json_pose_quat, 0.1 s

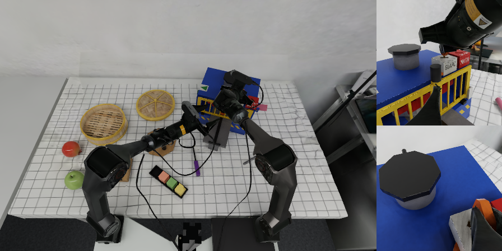R 497 -227 254, 65 -50 -57, -60 -80 0, 9. L 389 -87 247, 53 -85 -3, -85 -53 -2, 76. Camera -104 22 910, 55 -2 -84, 0 -100 2
{"right": {"position": [0.497, -0.227, 0.254], "rotation": [0.150, 0.840, -0.281, 0.440], "gripper": 0.009}, "left": {"position": [0.389, -0.087, 0.247], "rotation": [0.331, 0.622, -0.354, 0.615], "gripper": 0.076}}

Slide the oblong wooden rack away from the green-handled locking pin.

{"right": {"position": [0.498, -0.226, 0.254], "rotation": [0.145, 0.839, -0.284, 0.440], "gripper": 0.044}}
